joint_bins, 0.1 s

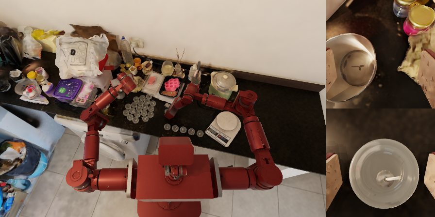R joints -2 93 -3 -64 86 62 9, 472 9 23, 22 36 -91, 86 -51 0, 57. L joints 4 82 -23 -66 -45 101 -71, 634 316 136, 47 22 -85, 41 -91 0, 57. Camera -110 32 1137, 48 1 -88, -1 -100 -1

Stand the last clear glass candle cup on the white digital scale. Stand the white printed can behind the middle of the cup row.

128 128 128 128 128 128 128 198 131 127 130 129 130 124 128 126
